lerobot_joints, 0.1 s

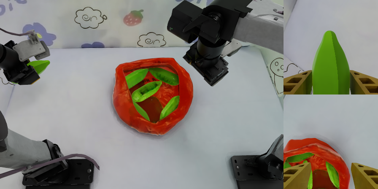R joints 46 101 91 -82 18 102, 252 -114 171, 20 -22 -96, -81 -58 -3, 55. L joints 27 88 65 -55 16 82, 293 411 122, 29 -14 -94, -81 -56 -17, 47. Camera -68 85 644, 46 -3 -89, -2 -100 3
{"right_j1.pos": 46.5, "right_j2.pos": 100.5, "right_j3.pos": 90.6, "right_j4.pos": -81.7, "right_j5.pos": 17.5, "right_j6.pos": 102.0, "right_grip.pos": 59, "left_j1.pos": 26.9, "left_j2.pos": 87.5, "left_j3.pos": 64.7, "left_j4.pos": -55.5, "left_j5.pos": 15.5, "left_j6.pos": 82.4, "left_grip.pos": 50}

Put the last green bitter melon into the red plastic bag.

{"right_j1.pos": 40.4, "right_j2.pos": 92.6, "right_j3.pos": 85.0, "right_j4.pos": -81.2, "right_j5.pos": 16.7, "right_j6.pos": 94.1, "right_grip.pos": 58, "left_j1.pos": 21.3, "left_j2.pos": 83.6, "left_j3.pos": 66.5, "left_j4.pos": -60.2, "left_j5.pos": 13.6, "left_j6.pos": 75.5, "left_grip.pos": 38}
